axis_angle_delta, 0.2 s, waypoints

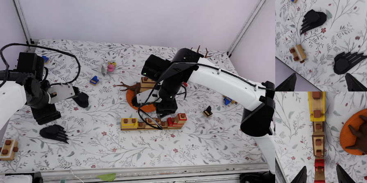R 256 -2 117, 1 2 -100, 100 1 1, 53. L 272 380 118, 39 -9 -92, -86 -38 -33, 85. Camera -122 206 699, 62 -18 -77, -10 -98 15

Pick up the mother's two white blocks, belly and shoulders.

right position: -0.3 -0.8 -0.4; rotation: -0.82 0.57 0.03 2.5; gripper: 5.3
left position: -4.2 5.7 -2.4; rotation: 0.78 0.51 -0.37 17.8; gripper: 8.5
